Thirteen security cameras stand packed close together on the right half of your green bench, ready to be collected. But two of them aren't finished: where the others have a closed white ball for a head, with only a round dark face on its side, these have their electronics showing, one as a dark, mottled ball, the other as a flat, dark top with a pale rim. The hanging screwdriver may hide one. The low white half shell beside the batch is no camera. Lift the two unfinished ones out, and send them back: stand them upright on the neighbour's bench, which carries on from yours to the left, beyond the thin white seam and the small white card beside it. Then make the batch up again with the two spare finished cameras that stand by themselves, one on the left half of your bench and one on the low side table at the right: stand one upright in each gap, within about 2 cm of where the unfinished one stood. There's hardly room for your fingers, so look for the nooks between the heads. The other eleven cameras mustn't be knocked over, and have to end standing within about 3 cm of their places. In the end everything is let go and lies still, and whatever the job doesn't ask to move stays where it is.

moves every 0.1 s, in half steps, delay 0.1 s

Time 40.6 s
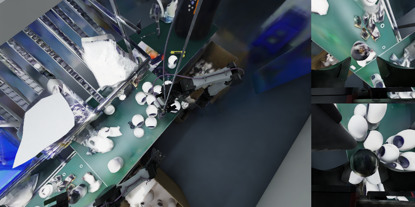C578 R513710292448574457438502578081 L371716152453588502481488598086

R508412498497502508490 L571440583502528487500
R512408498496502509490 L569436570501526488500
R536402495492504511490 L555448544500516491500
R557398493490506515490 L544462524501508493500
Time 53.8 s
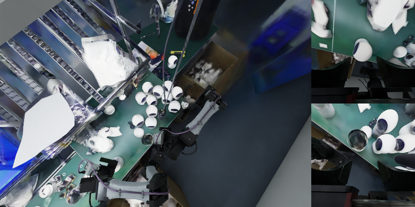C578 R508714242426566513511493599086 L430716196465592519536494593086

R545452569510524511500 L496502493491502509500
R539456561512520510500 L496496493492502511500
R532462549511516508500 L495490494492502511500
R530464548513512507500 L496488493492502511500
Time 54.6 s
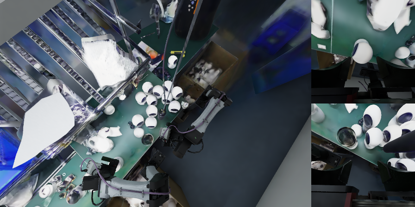C578 R515712250427564524525493597086 L431719196465592518537496593086

R527460547513508507500 L498486492495500507500
R524462542512506505500 L497490495496502505500
R520464537512504505500 L496496497
R516466535512504505500
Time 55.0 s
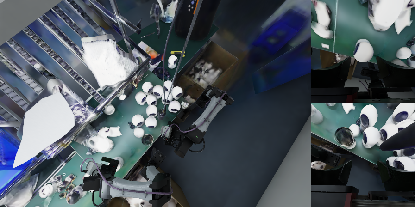C578 R516711251427564525527493596086 L431717195462591516537499593086

R516466535512504505500
R515466533512504505500
R515466533512504505500
R513470529510502506500
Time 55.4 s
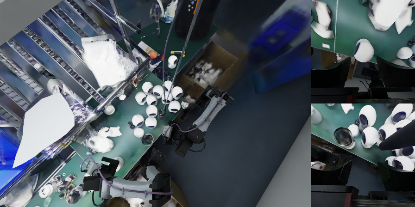C578 R517710253427563526528492596086 L431717195462591516538500593086

R509478522506502503500
R505492513505502502500
R501504506
R500508500
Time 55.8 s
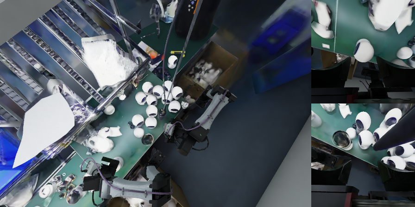C578 R518706256426560529529490595086 L431717195462591516538500593086

R498508496
R500508496
R500508496
R500508496
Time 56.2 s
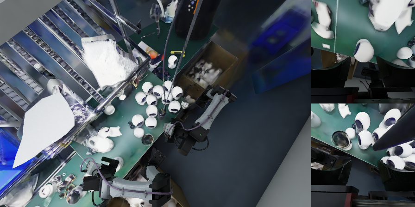C578 R519705256426560529529489595086 L430717195462591516538500593086

R498508496
R498508496
R498508496
R498506496
R498506496
R498506496
R498506496
R498502496
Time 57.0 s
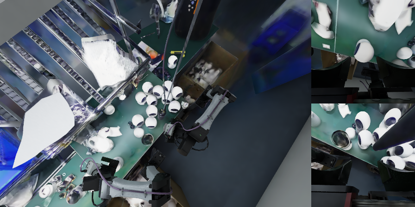C578 R519706256426560530529489595086 L430717195462591516538500593086

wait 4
L503506501
L504512500
L506514499
L506520499
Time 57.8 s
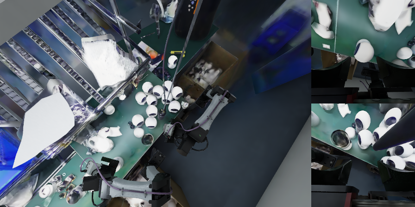C578 R519707256426560530529489595086 L430717195462591516538500593086

L508526498
L511528499
L512530498
L511530499
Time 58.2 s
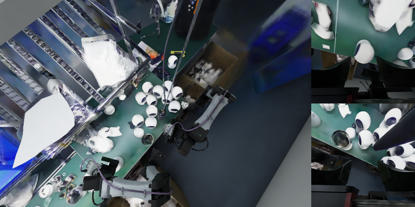C578 R518706256426560530529489595086 L430718195461591516538500593086

L511530499
L509530500
L508530498
L508528498
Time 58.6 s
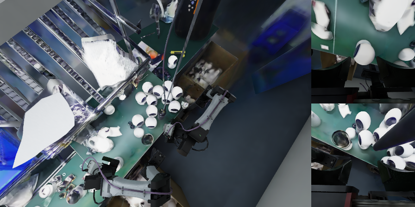C578 R518706256426560530529489595086 L430720195461591516538500593086

L511530499
L511532499
L511530499
L511530499
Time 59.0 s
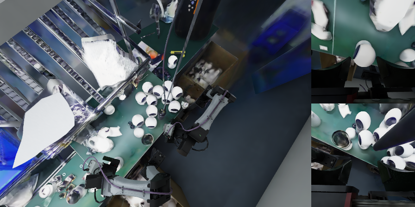C578 R518706256426560530529489595086 L430723195461591516538500593086

L508532498
L511532499
L511532499
L510534497
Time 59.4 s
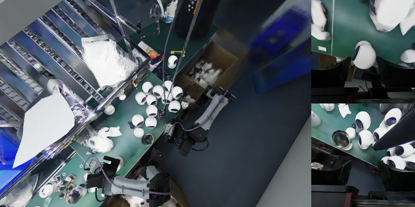C578 R518706256426560530529489595086 L430725195461591516538500592086

L510534497
L512536496
L511536494
L511534494
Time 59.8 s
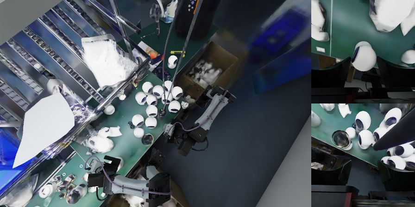C578 R518706256426560529529489595086 L430727195461590517538499592087

L511528494
L511524494
L511522494
L511522494
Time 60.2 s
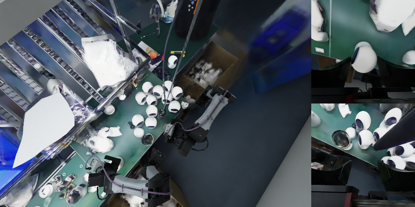C578 R518706256426560529529489595086 L430728195461590517538499592087

L511518494
L506510495
L503504496
hold
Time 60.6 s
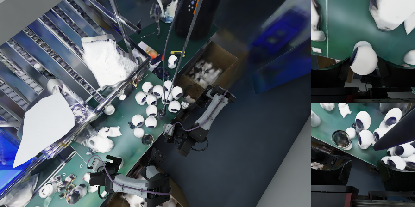C578 R518706256426560529529489595086 L431731195462591517539499592087

hold
hold
hold
L503502501500498500470
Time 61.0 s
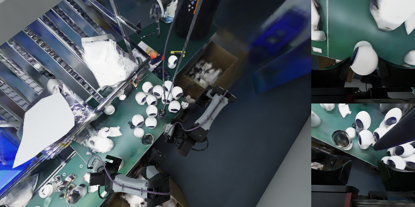C578 R518706256426560529529489595086 L431731195462591516538500592087

L503500501500498500470
L502500499500498500473
L502500499500498500473
L502500499500500500473
L501488502
L499476503
L499452503
L500430500
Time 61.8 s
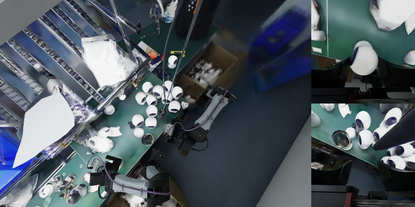C578 R518706256426560529529489595086 L431731195462591516538500592084

L497412504501502502490
L495408507
L510410536502508504490
L526414563503512501490
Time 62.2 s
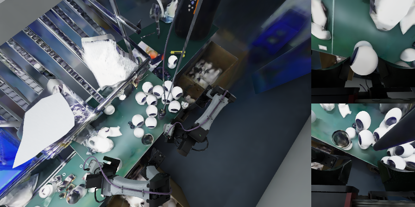C578 R518706256426560529529489595086 L430722195463591515539500592084

L535418583503516501490
L535422583503514501490
L534426577503510501490
L524440551
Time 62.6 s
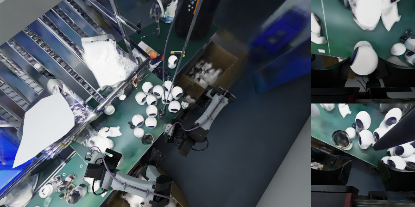C578 R518706256426560529529489595086 L435715208466592520550499587084

L524442551502502504490
L528442558501504502490
L530436575502510504490
L521444557504506503490
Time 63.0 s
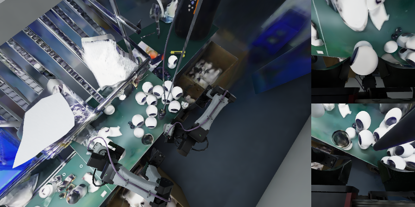C578 R518706256426560529529489595086 L440709220468592523557499582084

L519450553503502501490
L523454556499504498490
L527448574500510500490
L521454557503506501490
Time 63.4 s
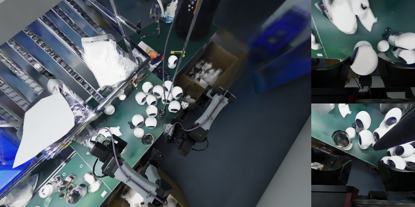C578 R518706256426560529529489595086 L442705228470592524561499579084

L519454553503504501490
L523454556500504500490
L528448575500510500490
L521456557500506500490
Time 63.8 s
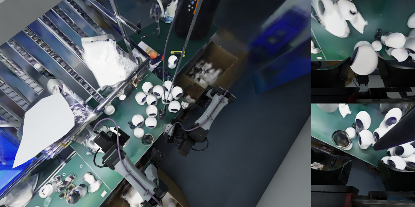C578 R518706256426560529529489595086 L446701238472592526566499575084

L521458552500504500490
L523458553500506500490
L531452572500510500490
L525458557502508499490
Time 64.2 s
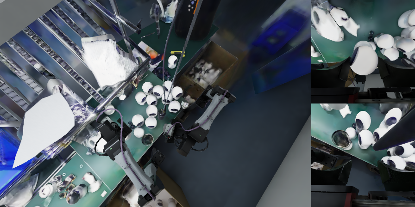C578 R518706256426560529529489595086 L450697249474593527571499570084

L523462553500506500490
L526464554498508501490
L531460572498512501490
L524466555500508500490
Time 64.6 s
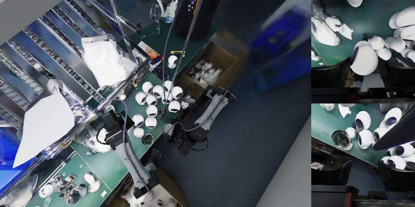C578 R518706256426560529529489595086 L454693262477593529577499564084

L525472552500508500490
L528478553500508500490
L535476572501514502490
L528480558503510501490
